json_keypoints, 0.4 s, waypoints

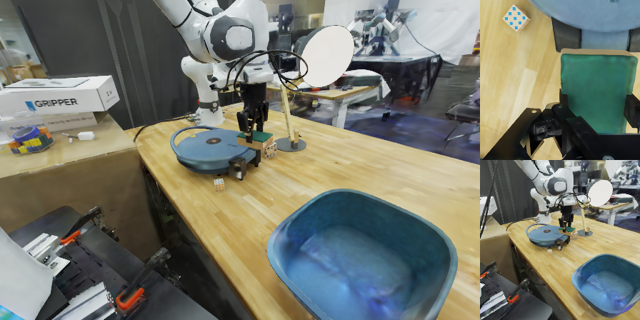R 599 -103 163, 0 0 -100, 100 -3 0, 56. Camera 65 -417 423, 72 51 -48, 55 -84 -6
{"arm": {"points": [599.9, -103.0, 283.2, 561.5, -102.1, 163.4, 637.3, -104.4, 163.0]}}

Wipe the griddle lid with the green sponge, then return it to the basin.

{"arm": {"points": [504.7, -239.9, 286.0, 474.3, -238.7, 166.1, 534.3, -240.3, 165.9]}}
